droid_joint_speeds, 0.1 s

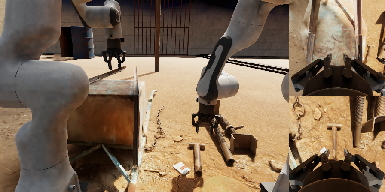R joints 12 23 5 -143 -8 167 -8, 438 -208 182, 1 0 -100, -21 -98 -1, 53. L joints -5 18 -4 -97 1 116 -48, 645 257 470, 2 0 -100, -11 -99 0, 41. Camera -429 100 640, 95 -1 -30, -1 -100 0

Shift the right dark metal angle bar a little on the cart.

[0.00, 0.02, 0.00, 0.02, 0.00, 0.01, 0.00, 0.38, -0.16, 0.03, -0.05, 0.04, 0.03, -0.02, -0.40, 0.52]
